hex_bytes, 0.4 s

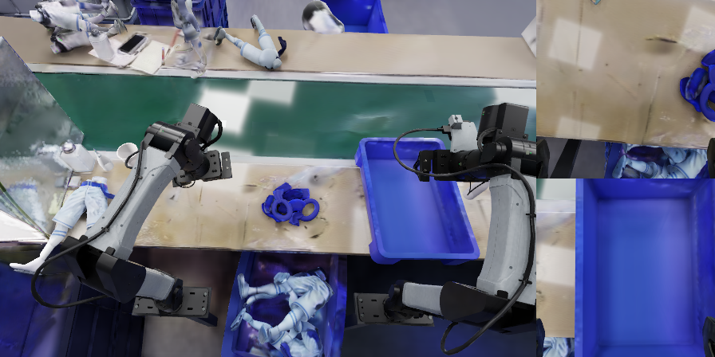R 410 598 373, 1 88 48, 100 -1 -1, 98. L -150 674 393, 8 96 26, 99 -12 13, 98. Camera 922, 1 87 50, 100 -1 0

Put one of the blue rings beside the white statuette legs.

8008008008008008000007699D29397F974E740000
